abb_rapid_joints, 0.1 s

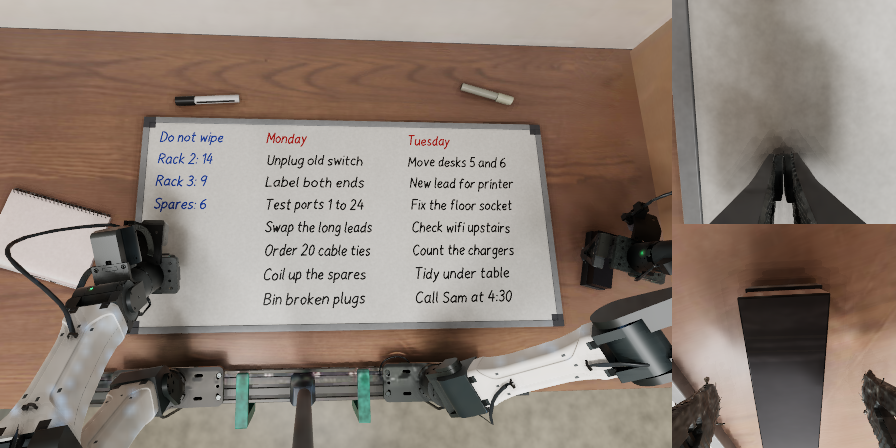R joints -60 135 107 -61 -2 -45, 236 -642 43, 6 -1 -100, -26 -97 -1, 92. L joints 8 75 25 -22 3 8, 229 279 28, 32 0 -95, 1 -100 0, 0. Camera 147 -3 847, 20 -7 -98, -1 -100 7
T_ROB_R: MoveAbsJ [-60.0,134.7,106.9,-60.8,-2.5,-45.1], vmax, fine, tool0;
T_ROB_R: g_MoveTo 92.0;
T_ROB_L: MoveAbsJ [7.9,74.8,25.1,-21.9,2.6,7.8], vmax, fine, tool0;
T_ROB_L: g_MoveTo 0.0;

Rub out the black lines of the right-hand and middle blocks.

T_ROB_R: MoveAbsJ [-60.0,134.5,106.4,-60.7,-2.4,-45.4], vmax, fine, tool0;
T_ROB_L: MoveAbsJ [7.9,74.9,25.1,-21.9,2.6,7.7], vmax, fine, tool0;
